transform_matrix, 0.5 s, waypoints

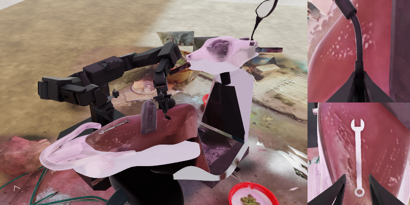R 592 -322 925, 20 25 -95, 98 -4 19, 40. L 656 14 833, 47 -22 -85, -69 -69 -20, 14. Base. Camera 1513 -923 1757, -59 58 -56, 70 71 0
right matrix: -0.010 0.980 0.199 0.592 0.967 -0.042 0.253 -0.322 0.256 0.195 -0.947 0.925; gripper: 0.040
left matrix: 0.545 -0.693 0.471 0.656 -0.686 -0.692 -0.224 0.014 0.482 -0.201 -0.853 0.833; gripper: 0.014
base: 0.000 0.000 0.000

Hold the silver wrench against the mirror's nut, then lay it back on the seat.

right matrix: -0.007 0.980 0.199 0.592 0.966 -0.044 0.254 -0.322 0.257 0.194 -0.947 0.925
left matrix: 0.490 -0.760 0.428 0.643 -0.739 -0.622 -0.258 0.001 0.462 -0.190 -0.866 0.900; gripper: 0.000
